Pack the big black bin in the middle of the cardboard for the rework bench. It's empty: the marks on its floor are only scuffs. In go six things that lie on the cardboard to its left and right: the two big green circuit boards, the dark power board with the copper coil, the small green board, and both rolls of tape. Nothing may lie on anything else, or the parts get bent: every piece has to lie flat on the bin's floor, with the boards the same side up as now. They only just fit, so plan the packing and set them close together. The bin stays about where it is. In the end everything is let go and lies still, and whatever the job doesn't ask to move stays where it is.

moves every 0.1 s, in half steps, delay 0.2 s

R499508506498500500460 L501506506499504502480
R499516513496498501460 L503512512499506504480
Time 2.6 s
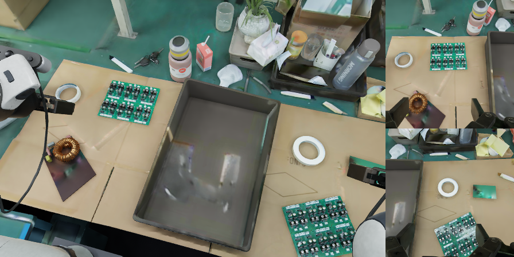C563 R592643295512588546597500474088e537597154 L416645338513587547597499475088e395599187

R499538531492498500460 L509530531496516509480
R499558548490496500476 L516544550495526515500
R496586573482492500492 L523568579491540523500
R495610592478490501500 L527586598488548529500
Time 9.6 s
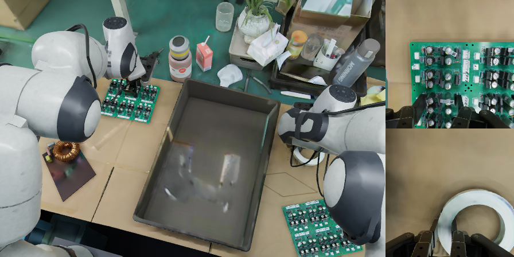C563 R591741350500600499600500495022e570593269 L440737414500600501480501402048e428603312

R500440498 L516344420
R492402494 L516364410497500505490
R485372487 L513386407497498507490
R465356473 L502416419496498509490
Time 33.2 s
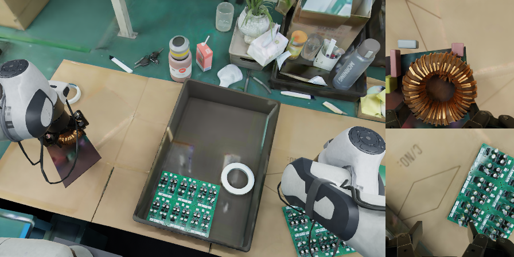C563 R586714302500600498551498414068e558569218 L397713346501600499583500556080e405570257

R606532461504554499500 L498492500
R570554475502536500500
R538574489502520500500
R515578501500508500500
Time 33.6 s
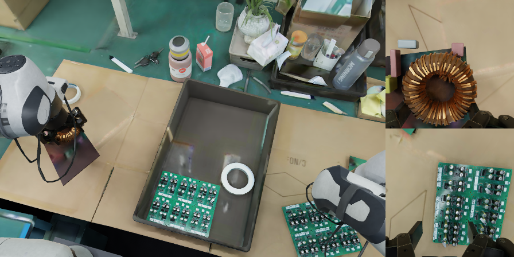C563 R602716295500600500524500403068e561570219 L397710347501600500583499556080e405569255

R503574505
R500560508
R500546510
R499528513
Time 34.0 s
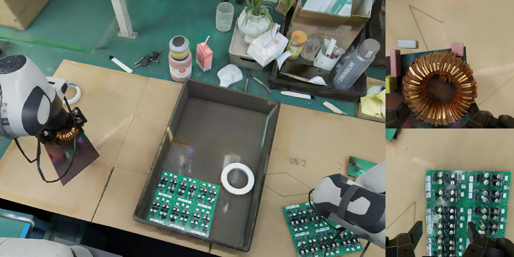C563 R604726293501600499521499402068e565571226 L397710347500600500583500556080e405569255

R499514515
R500506516
R500504516
R500504516
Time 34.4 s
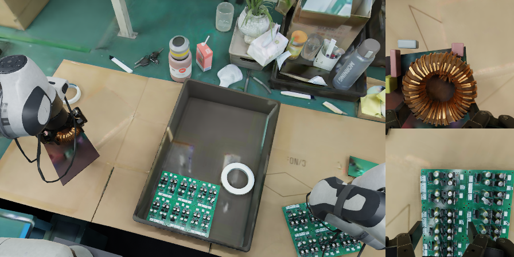C563 R604729292501600499521499402068e567572230 L397710347500600500583500556080e405569255

R500504516
R500504516
R500504516
R499504515
R501504512
R502504508
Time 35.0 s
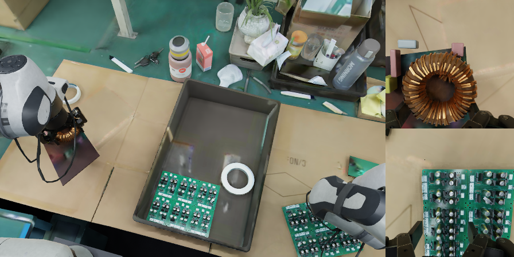C563 R604729294500600500520500402068e567572231 L397710347500600500583500556080e405569255

R503504503
R502504501
hold
hold
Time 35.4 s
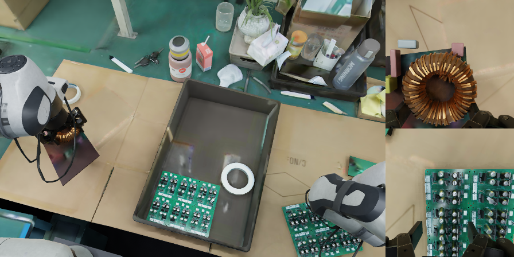C563 R604729294500600500520500402068e567572231 L397710347500600500583500556080e405569255

hold
hold
hold
hold
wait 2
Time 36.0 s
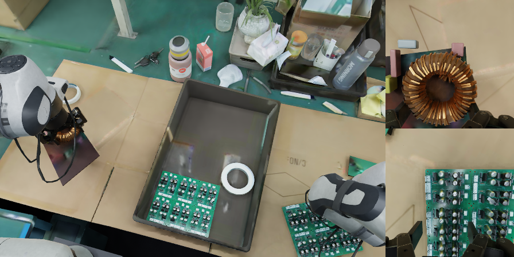C563 R604729295500600500520500402068e567572232 L397710347500600500583500556080e405569255

hold
hold
hold
R500508500 L509500502
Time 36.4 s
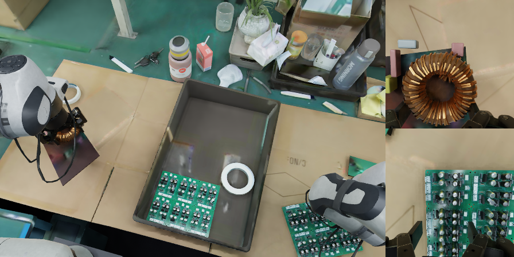C563 R604729295500600500520500402068e568573233 L397710347500600500583500556080e406569255

R500518500 L519498504500504500490
R500534500 L548496511500510500490
R500546498 L574494518500516500490
R500550498 L614488529500524500490
R498548499 L643484540501530498490
R497538503 L667482547500534498490
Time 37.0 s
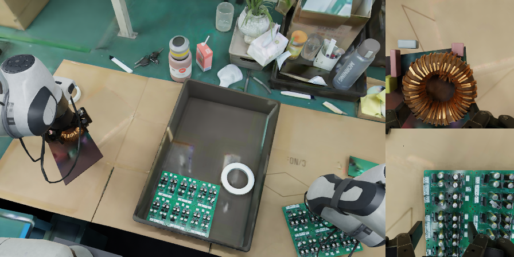C563 R605734294500600501520501402068e569574237 L404710348499600500587501550080e407569255

R495530505 L679486553499534496490
R495518505 L683494554497534497490
R497508503 L686502557497534495490
R497502503 L686512557495534495490
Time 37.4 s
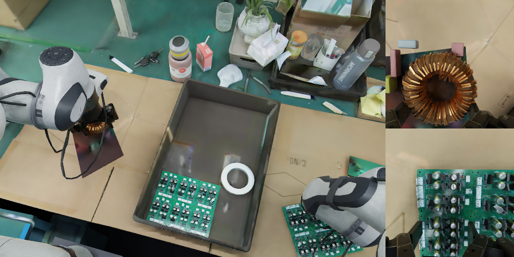C563 R605739294500600500520500402068e571576242 L427705353497600502595502532080e410570257

R497498503 L686518559493534496490
R497498503500502500460 L688522559493534496490
R496498501500502500460 L688524559493536496490
R494498501500500500460 L688524559493536497490
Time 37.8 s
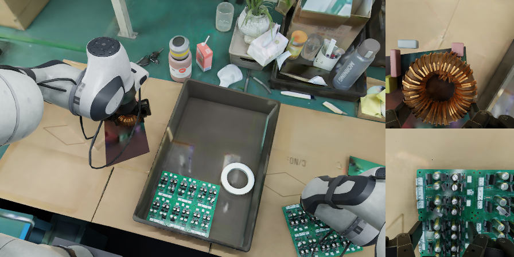C563 R605740294500600500520500402067e572577243 L453704359498600503599502513080e416572266

R494498499500502502460 L684526559494538499490
R493494497500502502460 L682526560494540499490
R493494497500502502460 L685526561496540499490
R491484498500500500460 L679530561496540499490
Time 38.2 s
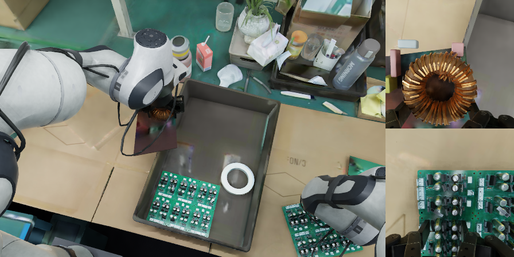C563 R605740295500600500520500402048e572577243 L478704365499600502600501495080e423576277

R491474498 L672534558496540501490
R491454498 L641560551494534501490
R493432496 L613584545494528501490
R488394501 L570608537494518499490
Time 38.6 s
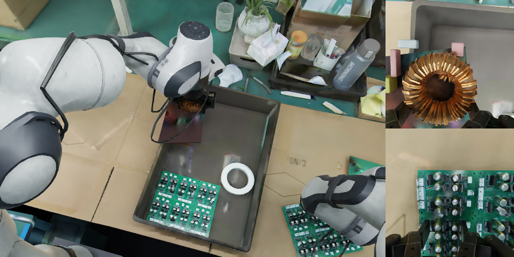C563 R605740295500600500520500402048e571576242 L501705372499600503597502478080e432584288

R483362506 L538622530494512499490
R472344519 L515620527496508499490
R461340528 L507612529500506498490
R459358526 L505596530501506498490
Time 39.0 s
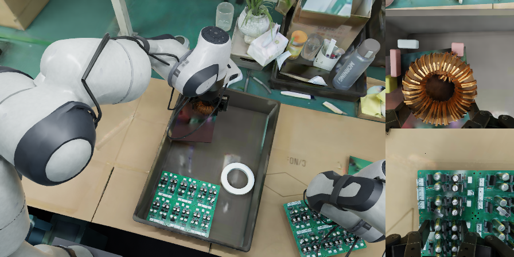C563 R604728297499600499521499402048e567573233 L507718375498600500596502473080e438592297

R462380523 L506586527501506498490
R474414512 L511574520501506498490
R487438505497502495490 L516568515500506498490
R499460496497502495490 L517560510500506498490
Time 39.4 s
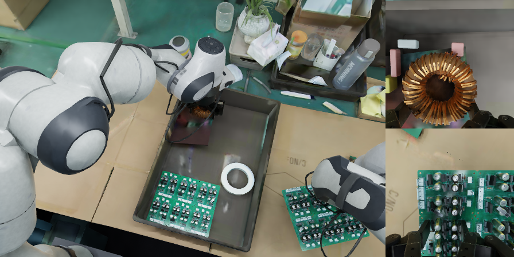C563 R597711303498600502521502402048e561570219 L505728379498600500596502473080e440597302

R504472493495502495490 L516556508500506498490
R506476490497502495490 L516546508501506498490
R506478490497502495490 L516540507501506498490
R508478490496504493490 L516534507501506498490
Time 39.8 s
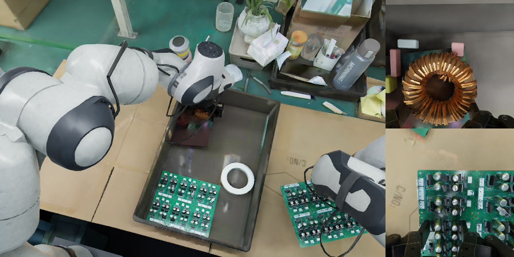C563 R596709304497600501521502402048e560569216 L505732379498600500596502472080e441600304

R508478490496504493490 L514530505
R508478490496502493490 L514528505
R508478490496502493490 L514528505
R508478490496502493490 L515530505
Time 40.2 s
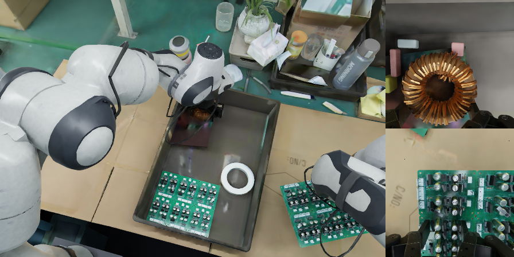C563 R596709304497600501520502402048e560569216 L505733379498600500596502472080e441601304

R508478490496502493490 L515530505
R508478490496502493490 L513528503
R508478490496502493490 L513524503
R506478492499502494490 L513520501
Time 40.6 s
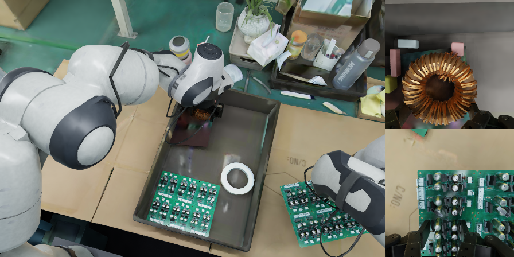C563 R596709303498600501520501402048e560569216 L505734380499600500596501471080e441601304

R507480494 L513518501
R505486495 L513518501
R506492492 L513518501
R506498492 L513518501
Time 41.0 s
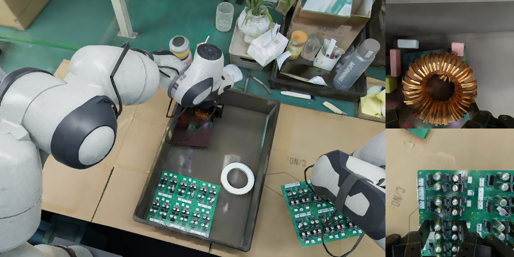C563 R596706303499600500520500402048e559569214 L506734380499600500596501471080e441601305

R506500492 L512518499
R506500492 L512520499
R506500492 L512518499
R506500492 L510516500
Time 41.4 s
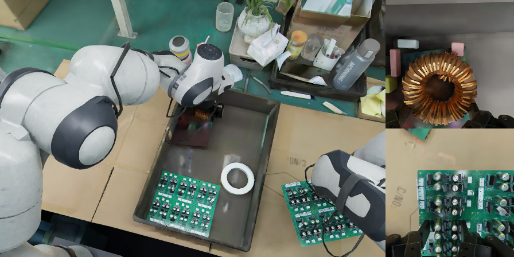C563 R596706303500600500520501402048e559569214 L506734380499600500596501471080e441601305

R504500493 L509514502
R501500494 L509512502
R499500496 L507512503
R497500497 L508512500
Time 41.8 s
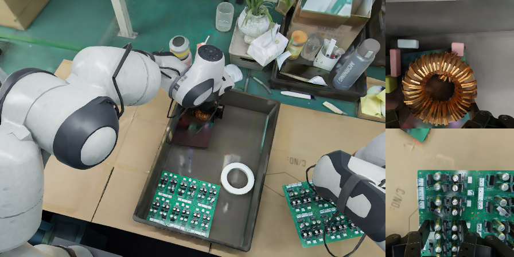C563 R597706303500600500520500402048e559569214 L506735380499600500596501471080e442602305

R497500497 L508512500
R497500497 L508512498
R497500497 L508512498
R497500497 L508512498
R497500497 L508512500
L508512500
L508512500
L506510501
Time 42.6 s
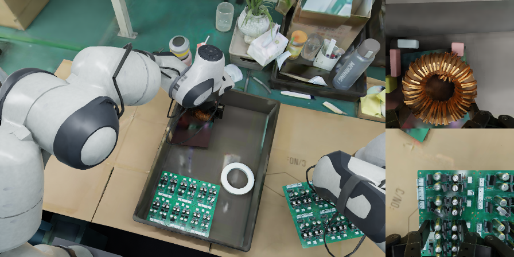C563 R597706302500600500520500402048e558569213 L506735380499600500595501470080e442602305

L506510501
L504508499
L504506499
L504504499
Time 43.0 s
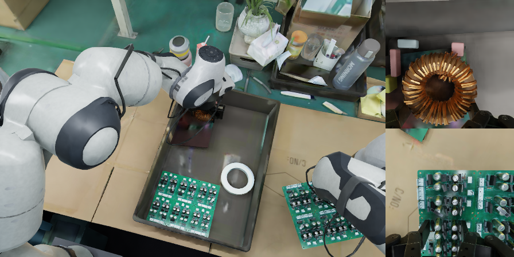C563 R597706302500600500520500402048e558569213 L507736380499600501595501470080e442602305

L504504499
L504504499
L504508499
L504512501
L504522501
L505528503
L503526503
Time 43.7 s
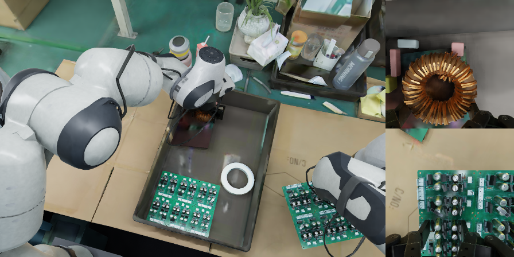C563 R597706302500600500520500402048e558569213 L507737380499600501595501470080e443603305

L502522501
L502516501
L502510501
L502508501
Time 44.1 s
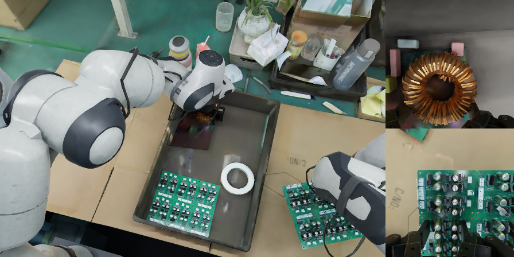C563 R597706302500600500520500402048e558569213 L507741380499600500595501470080e443605307

L502506500
L500506500
L500508500
L500506500
L500506500
L500506500500498500514
L500506500500498500508
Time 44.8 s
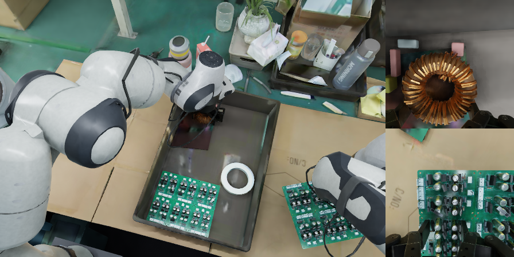C563 R597706302500600500520500402048e558569213 L507741380499600500595501470080e444606307

L500506500500498500508
L500506500500498500506
R494500508500496500490 L496502493
R485500514498494500490 L493496487
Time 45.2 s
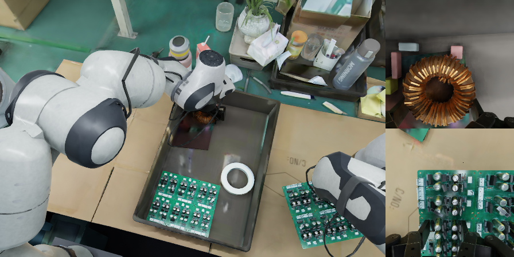C563 R597706302500600500520500402048e558569213 L508740382500600502595501470088e444606307

R465498535498484500490 L492476485
R447494554498476500490 L492458485
R421490582498462500490 L495426481
R403488605499454502490 L498398474
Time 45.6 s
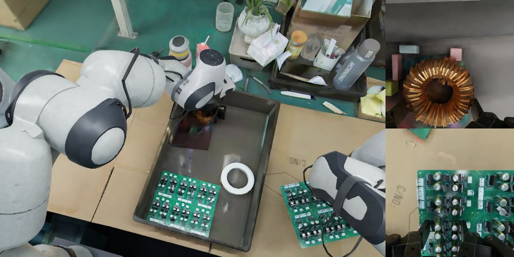C563 R593705305501600501524500403048e558569214 L508739382500600502595501470088e444604306

R389492621497446503490 L497368468494498501500
R382496626495444505490 L494350464492498502500
R378502629493444506490 L462364470492500502500
R379508631491444506490 L431386479492504500500
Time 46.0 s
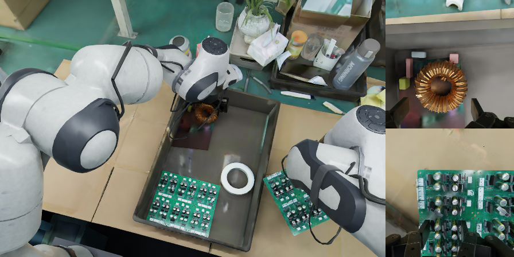C563 R578702319503600503546501411048e557570219 L510723383499600504595502469088e441598302

R377512632491444506490 L385434492489510498460
R377514632491442506490 L344476500489512498460
R377516632493442506490 L317504506489514498460
R379518631493442504490 L310516505489516498467
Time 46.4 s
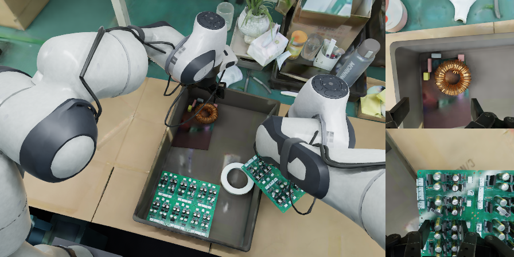C563 R560701336502600503569500427048e556572232 L499707387498600504594503465071e435591297

R381518633493442504490 L317516506493516496483
R383518632492442502490 L325512506495516495491
R388522629492444502490 L329510505495516495500
R394526626492446502490 L331508507495516495500
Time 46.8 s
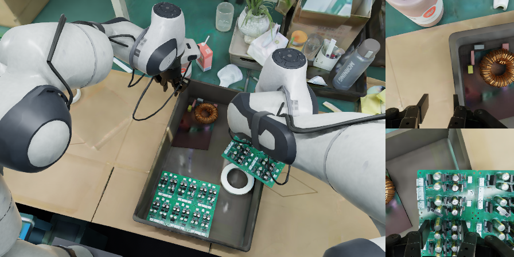C563 R541702354501600503586501449048e555577247 L470710393497600502590504457038e426587297

R420552605492456502490 L333508508497518495500
R442578587492464500490 L334508510496518493500
R477598561494478499490 L336510512496516493500
R504608542494486499490 L336510512496516493500
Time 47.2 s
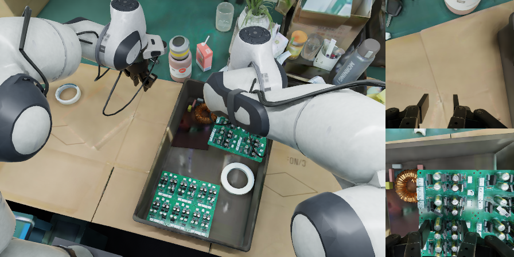C563 R527705369500600503595501470048e553585260 L444711400497600501586504448038e418586297

R522596534494492501490 L339510515496516493500
R534578533496492501490 L342514519496518493500
R530560530498494500490 L346516526496518493500
R522548526 L346518534498516492500
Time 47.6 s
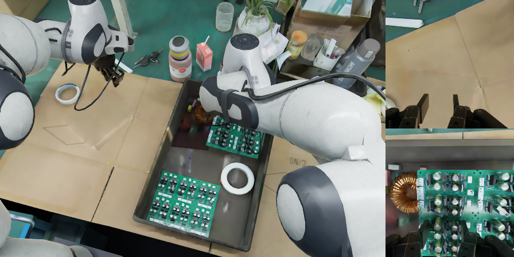C563 R528719372500600500596500473048e552593269 L416711404497600501580503440038e410586298

R511542520 L348524542496516493500
R505538513 L346528544496516493500
R503530512499494502490 L350532545494516491500
R505524511 L354534542494516491500
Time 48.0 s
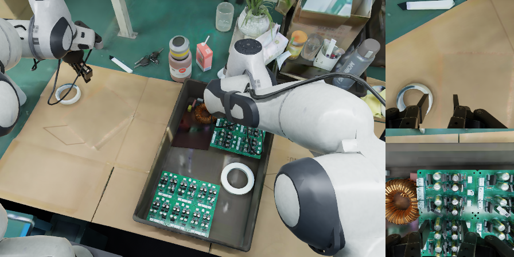C563 R530724374501600501596500473048e553596273 L390711409496600502574504433038e402589301

R504518509 L371542538494514491500
R504516509 L387550537494512491500
R504514509 L434566526494508491500
R504516509 L471578517496504491500
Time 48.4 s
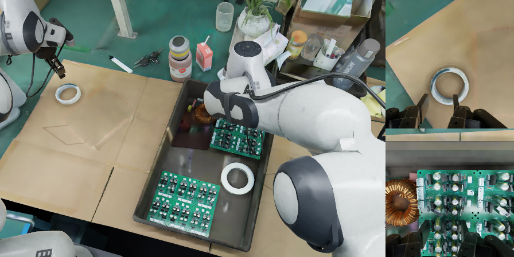C563 R530725374500600501597500474048e553596273 L367714415496600502568504427038e394595307

R504516509 L500578508496502491500
R504516509 L511570504498500490500
R504516509 L512554506500500490500
R504516509 L511544504500500492500
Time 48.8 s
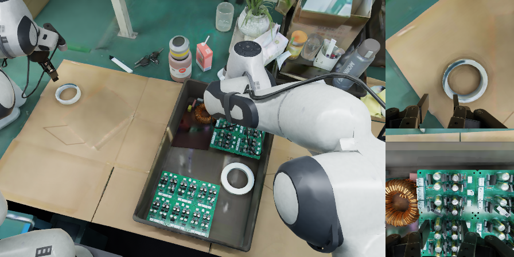C563 R530725375500600501597500474048e553596273 L361722417496600500567502426038e391601311

R504514507 L511530504500500492500
R503512505 L511522504500498492500
R500506502 L511516504500498492500
L511516502500498492500
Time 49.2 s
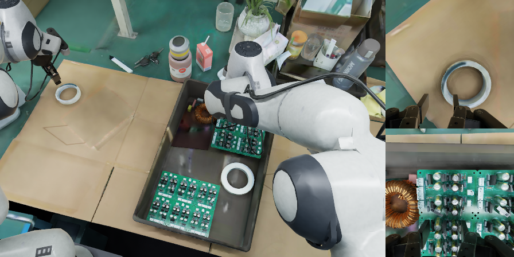C563 R531726376500600501597500476048e553598274 L362726417497600499567502425038e390604313

L511516502500498492500
R498496499 L512518499500498492500
R499498496 L512518499500498492500
R499498496 L512518499500498492500
R499500496 L512518499500498492500
R499500496 L512518499500498492500
R499500496 L508516500501500494500
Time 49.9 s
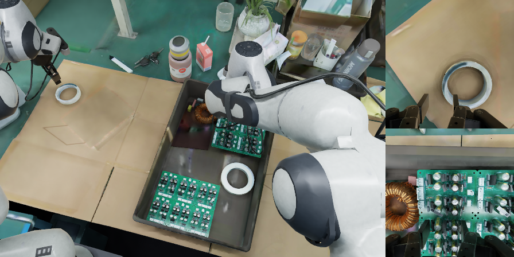C563 R531727376500600501597500476048e553598275 L362726417497600500567502426038e390604313

R499500496 L504510501
R499500496 L502504501
R499500496
R499498496
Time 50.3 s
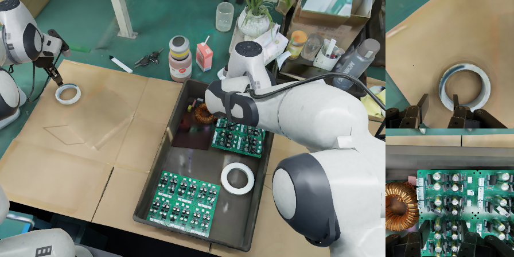C563 R531727376500600501597500476048e553598275 L363729417499600499567500426038e390605314

R499498496
hold
hold
hold
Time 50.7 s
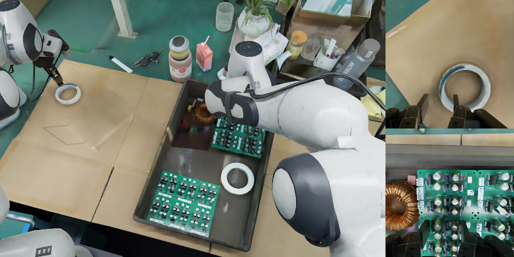C563 R531727376500600500597500476048e553598275 L363729417499600500567500426038e390605314

hold
hold
hold
hold
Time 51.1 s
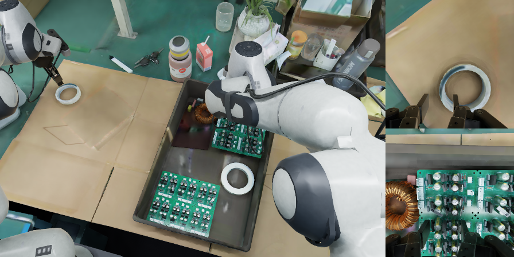C563 R531727376500600500597500476048e553598275 L363728417500600500567500426038e390605314

hold
R498504499 L500508502
R496508499 L499516504
R496520499 L497532507
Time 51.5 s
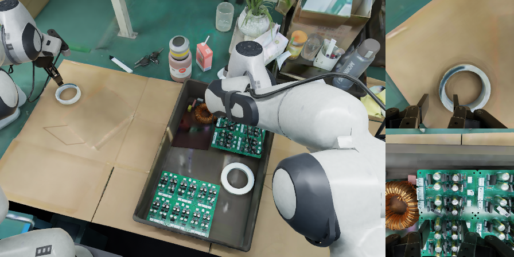C563 R531727376500600500597500476048e553598275 L363729417500600500567500426038e389605314

R496530499 L498546511
R494542501 L498554511
R495550503 L498556509
R496550507 L497550507
R496550511 L497542505
